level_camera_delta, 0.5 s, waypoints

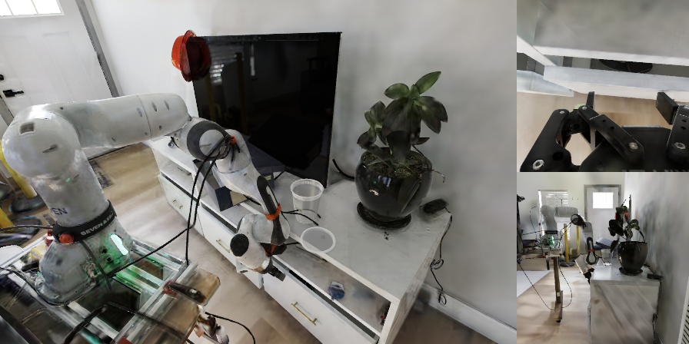R -12 917 688, 31 88 35, 74 1 -67, 79. Camera 1168, -4 52 85, 100 9 0

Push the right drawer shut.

R497487482502500498499
